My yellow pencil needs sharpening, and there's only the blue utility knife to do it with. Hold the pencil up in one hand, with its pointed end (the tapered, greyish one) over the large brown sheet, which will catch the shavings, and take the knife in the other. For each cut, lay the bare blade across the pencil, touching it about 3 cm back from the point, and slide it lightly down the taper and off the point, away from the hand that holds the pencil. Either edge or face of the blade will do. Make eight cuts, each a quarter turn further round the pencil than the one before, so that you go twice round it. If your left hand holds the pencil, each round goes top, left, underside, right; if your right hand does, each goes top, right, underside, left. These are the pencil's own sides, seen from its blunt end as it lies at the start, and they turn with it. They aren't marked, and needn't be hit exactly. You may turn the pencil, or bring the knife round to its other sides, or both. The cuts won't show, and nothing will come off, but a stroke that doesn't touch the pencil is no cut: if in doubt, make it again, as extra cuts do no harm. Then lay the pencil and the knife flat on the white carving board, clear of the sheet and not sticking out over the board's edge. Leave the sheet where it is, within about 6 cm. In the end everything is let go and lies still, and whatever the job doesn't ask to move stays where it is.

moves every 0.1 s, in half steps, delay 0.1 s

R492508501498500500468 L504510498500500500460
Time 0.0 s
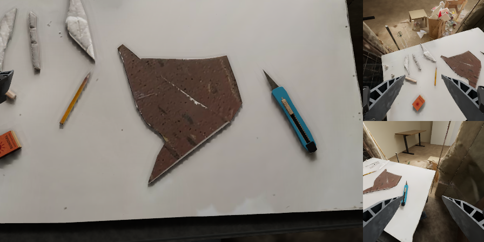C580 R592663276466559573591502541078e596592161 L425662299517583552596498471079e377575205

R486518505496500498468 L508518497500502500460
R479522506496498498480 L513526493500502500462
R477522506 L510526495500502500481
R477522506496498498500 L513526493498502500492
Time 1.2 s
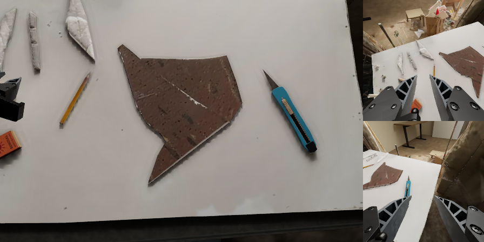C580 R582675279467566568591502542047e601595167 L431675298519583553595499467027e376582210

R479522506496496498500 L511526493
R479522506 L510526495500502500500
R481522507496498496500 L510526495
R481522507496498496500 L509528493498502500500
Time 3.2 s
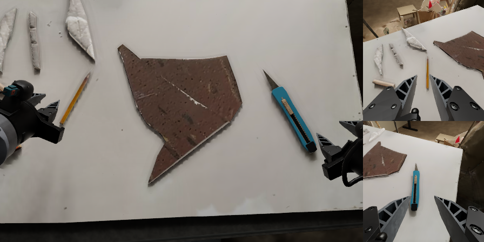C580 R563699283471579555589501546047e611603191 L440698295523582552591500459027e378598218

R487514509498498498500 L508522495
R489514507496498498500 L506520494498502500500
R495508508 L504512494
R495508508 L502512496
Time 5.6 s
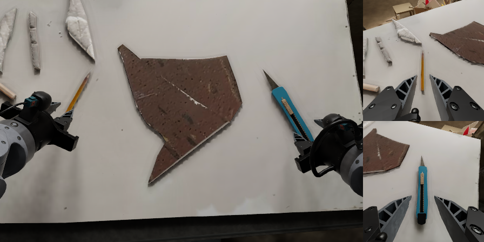C580 R556708286472582550588500548047e609615196 L443708293525582552590500457027e380606221

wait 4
R496504506 L502506502
R493508510 L502510506
R491508513 L503510508
R493504510 L502506506
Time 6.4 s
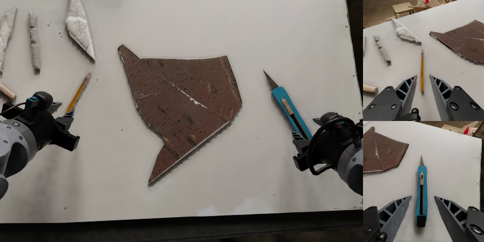C580 R555709287473582550588500548047e608617197 L444710294525582551590500457027e381607221

R493504508 L502506506500502500500
R494506506 L501506508
R491508507 L501506510
R491506507500498500500 L501504508
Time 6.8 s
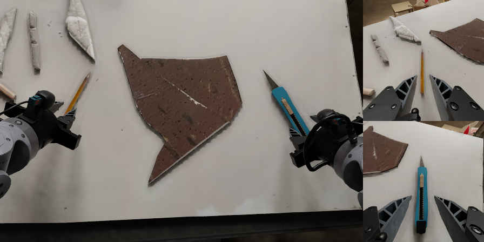C580 R555711289473582550588500548047e607619197 L444711295525582551590500456027e381609222

R494504506 L500504506
R496504506 L500504506
R496506504 L501502508
R496504504 L501502508
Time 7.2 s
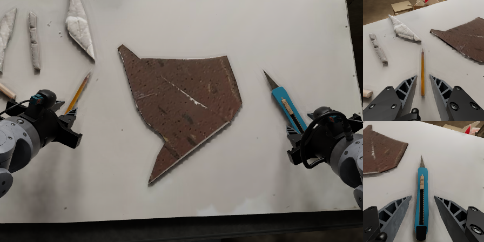C580 R554712290473582550587499548047e606621198 L444712295525582551590500456027e382610222

R494504504 L501502508
R496506506 L501502508
R496506506 L502502506
R496504504 L502504506
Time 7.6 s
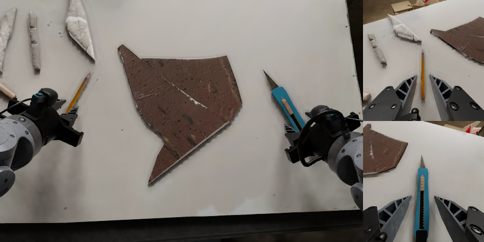C580 R553713291473582550587499548047e605623199 L445713296525582551590500456027e382611223

R496502502 L502502506
R496504502 L502500506
R496504504 L502502506
R496506504 L502504506
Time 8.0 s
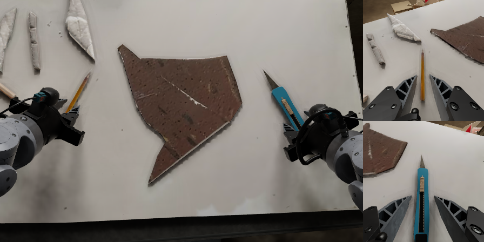C580 R553714291473582550587499548047e605624199 L445714297525582551590500456027e382612223

R496504504 L500504504
R498504500 L498504502
R498504498 L496504500
R500502496 L496504498
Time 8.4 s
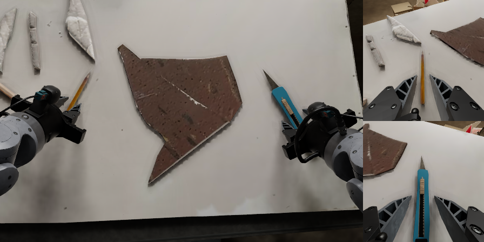C580 R552714292473582551587499548047e604625199 L446714297526582552590500456027e383612223

R500504496 L496504498
R500504496 L496504498
R500502496 L496504498
R500502496 L496504498
R500504496 L496504498
R500504496 L496504498
R500502496 L496504498
R500502496500500500460 L496502498500502500474
R500500496500500500460 L496498498500502500474
R500500496498500500468 L496500498498500502487
R500500496498500500476 L496500500498500502494
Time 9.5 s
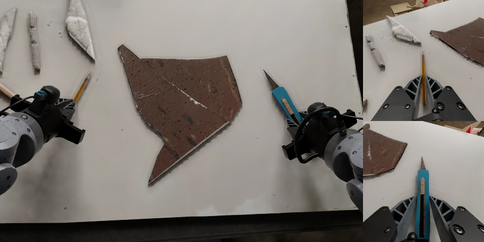C580 R552714292473582551587499549025e604625199 L445714297526582551589500455007e383612223

R500500498500500502476 L498500500500500500494
R500500498500500502476 L498500500500500500494
hold
hold
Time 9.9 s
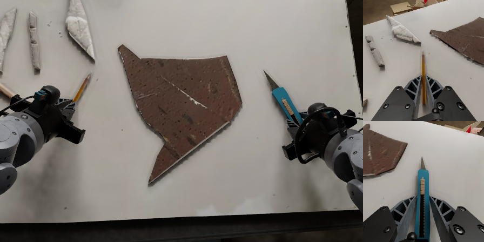C580 R552714292472582551587500548025e604624199 L445714297526582551589500455007e382611223

hold
R490480497498498500490 L502484498
R480460497 L508470497
R474462500498496498490 L514470503500500498494
R474476498496494496490 L516478505500502496494
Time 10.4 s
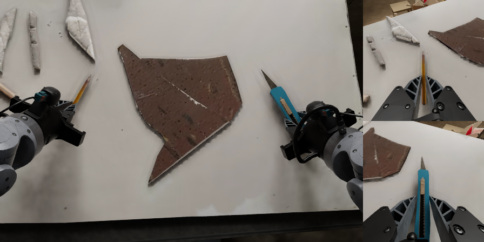C580 R550709291472583548587500550025e605624199 L447711296526583550589499455007e382610223

R474478500498494496490 L514482505498504494494
R472478502498496498490 L514482503498504494494
R470480500496496498490 L512482505498502496494
R470478500498496498490 L514484503498502496494
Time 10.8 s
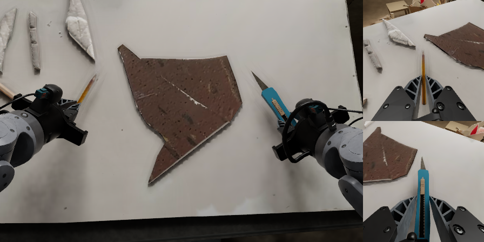C580 R545706290474586544585499553025e604625201 L449708295530583547588495453007e381609223

R470478502498494498490 L514482505500504494494
R476482500e503500518 L512484505
R476482502498496500490e504500522 L510486505498502496494
R478482500496494496490 L514486503498502496494
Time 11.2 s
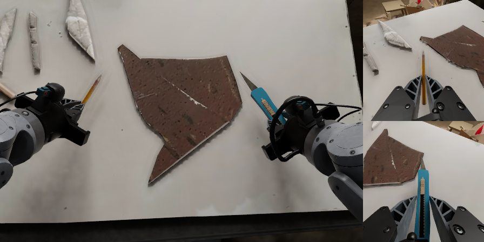C580 R540702289474588540583499556025e604627203 L452706294534583545586491450007e381608223

R474478502498494496490 L514484505498504496494
R470478504498496498490 L516484503498504494494
R470480502496496500490e500502528 L514484507500502494494
R468478502498496500490e504498532 L514484505498502494494
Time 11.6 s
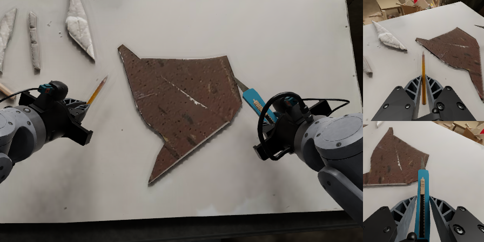C580 R535700288474589537582500558025e603628206 L455705294538582542585487449007e381608223

R478478504500494496490 L516484503498504494494
R478482502498494498490 L512486505
R476482502498496498490 L512486503498504496494
R472480500498496498490e507490543 L514486503498504496494
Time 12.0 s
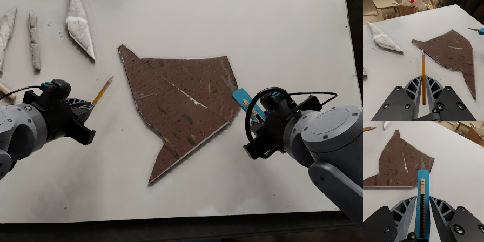C580 R531697288476591534580499560025e603628212 L457703293542582539583483447007e381608224

R470478500498494498490e514478555 L512484507500502496494
R479476506498494494490 L516484503498504494494
R479476508498494496490 L516484503498504494494
R475476506500494496490 L514486505498502496494
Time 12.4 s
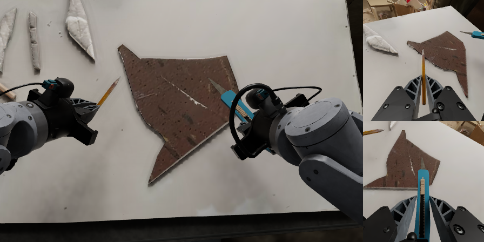C580 R526693287476592530578500563025e604626221 L460701293546581536581480445007e381607224

R476478504500494496490 L516486503498504496494
R478480504498494498490e501482546 L516484505498504494494
R480480504498494496490e498482548 L516486505500502494494
R479478506500494496490 L516488505500502496494
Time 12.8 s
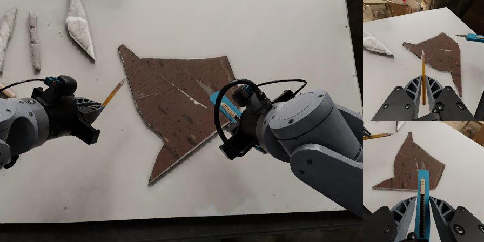C580 R522691286478594526575499566025e604624230 L462699292549581534579476444007e381608225

R473476506500494498490 L518488501498504494494
R472478502498494498490 L520486501498504494494
R472478502498494496490 L516488503498504496494
R472478504498494496490 L518486503498504494494
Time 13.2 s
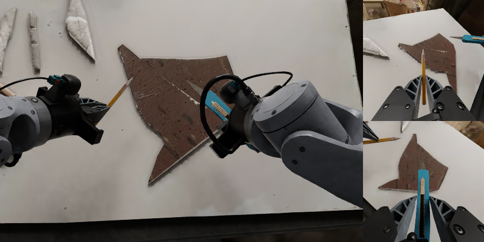C580 R517687285480595523573499568025e602622238 L465698291552580530576472442007e382608225

R472478504498494498490 L518486505498502494494
R478482504 L514488505498502496494
R476484502500496498490 L516490503498504496494
R472486498496494496490e479494541 L516492503498504494494
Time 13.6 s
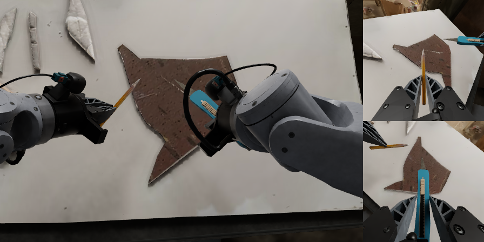C580 R513684285481596520571499570025e599621245 L468696290555579527574468441007e382609226

R468486500496494496490e475492544 L518492503498502494494
R471484506500494498490 L516492503498502496494
R472486504498494498490 L518492503498504496494
R476488500 L516492505500504494494
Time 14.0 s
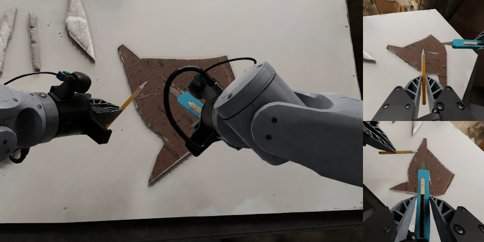C580 R507682284483597516569500573025e594620251 L471696290559578524571464440007e383610227

R478488502500496498490 L514492505
R480490500498496498490 L512494505500502496494
R482492501e484484529 L512494503
R486492501500496498490e488484523 L508496503
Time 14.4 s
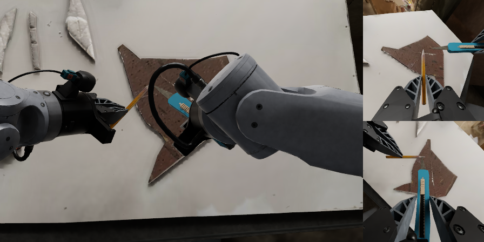C580 R504680284484598514567500574025e591619256 L474695290561576522569462439007e383611228

R494496502 L510496503
R498502502 L516494501
R500506500 L516494499
R500506498 L514494499
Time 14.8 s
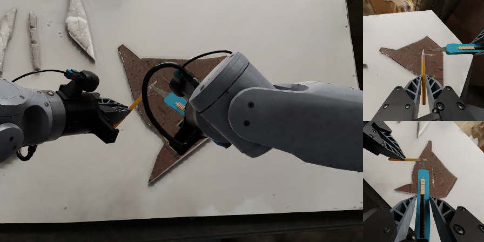C580 R503680284484598514566499575025e590618258 L475695290561576523570462439007e383611229

R500504498 L512494499
R500504498 L512496499
R500504498 L512496499
R502504498 L512496499
